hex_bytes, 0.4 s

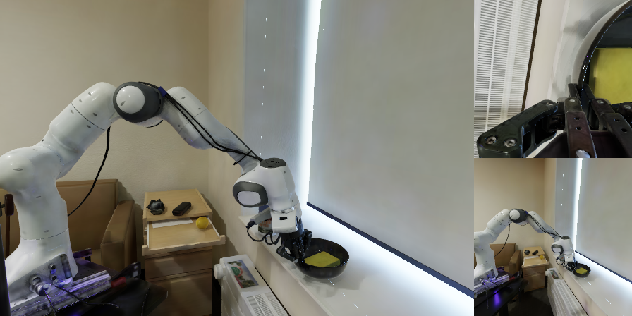R 203 420 753, 31 93 20, 82 -37 44, 9. Camera 479, 0 13 99, 100 -1 0

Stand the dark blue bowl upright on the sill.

7FE7F880680181B7FC7BE
